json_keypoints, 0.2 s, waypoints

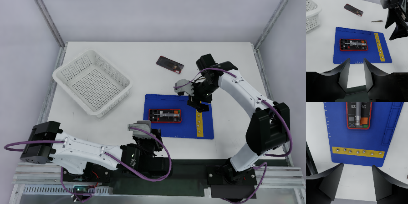R 286 -171 126, 0 35 -94, 100 -1 0, 70. L 136 19 183, 96 -18 -21, -12 -95 28, 36. Camera -157 15 946, 48 1 -88, 2 -100 -1
{"right": {"points": [285.2, -213.1, 238.6, 240.5, -170.6, 126.2, 330.7, -171.1, 126.3]}, "left": {"points": [20.8, 40.7, 208.7, 132.8, -7.6, 191.4, 139.3, 45.6, 175.6]}}

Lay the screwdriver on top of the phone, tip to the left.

{"right": {"points": [285.4, -213.3, 236.9, 237.9, -169.4, 126.2, 328.2, -168.7, 124.5]}, "left": {"points": [20.8, 40.8, 209.0, 132.8, -7.7, 191.6, 139.3, 45.7, 175.5]}}
